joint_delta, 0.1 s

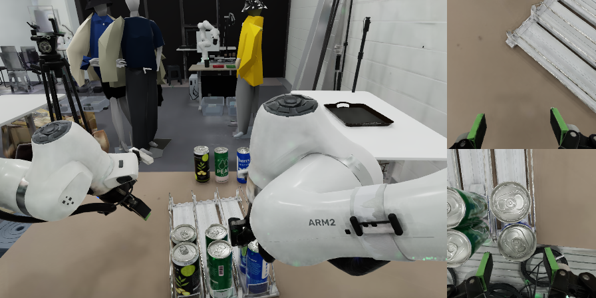R joints 19 -33 32 -151 10 134 33, 287 -92 148, 26 4 -97, 18 -98 0, 63. L joints -20 -17 -1 -158 0 171 14, 471 231 102, 47 -17 -87, -53 -84 -12, 81. Camera -153 -26 581, 90 2 -43, 1 -100 -2

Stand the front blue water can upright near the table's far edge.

R487530508497491533498501 L500500500500500500500499
